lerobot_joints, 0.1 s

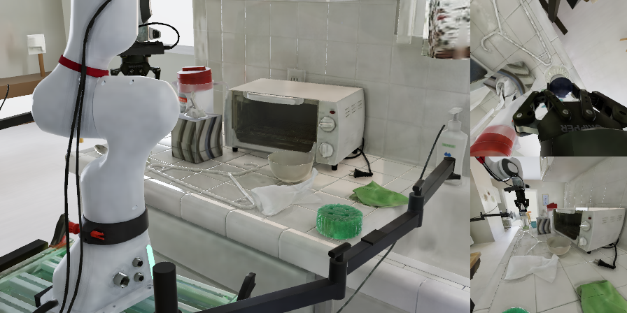R joints 23 13 14 -111 -4 124 -6, 484 363 192, 0 0 -100, -71 71 0, 58. Camera -646 -658 529, 81 50 -32, 52 -85 -1
{"j1.pos": 23.2, "j2.pos": 12.6, "j3.pos": 14.4, "j4.pos": -110.9, "j5.pos": -3.5, "j6.pos": 124.3, "j7.pos": -6.5, "grip.pos": 65}

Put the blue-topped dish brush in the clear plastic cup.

{"j1.pos": 23.4, "j2.pos": 15.2, "j3.pos": 14.2, "j4.pos": -112.4, "j5.pos": -4.2, "j6.pos": 128.1, "j7.pos": -6.1, "grip.pos": 33}
